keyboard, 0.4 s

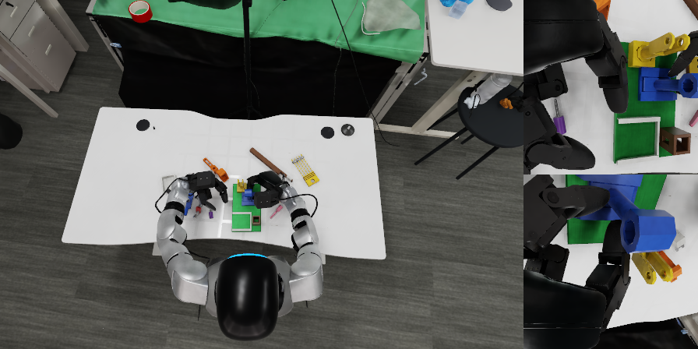R -39 1043 318, -55 78 -28, -63 -17 76, 17, tips 5 74 132, 3 99 127, -42 45 65. L -156 1001 269, 44 49 -75, -61 -45 -65, 44, tips 12 -58 128, 11 -111 133, -36 -43 60. Camera 1091, 0 93 36, 100 0 0

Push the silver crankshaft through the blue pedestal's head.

R> z7 L> z6
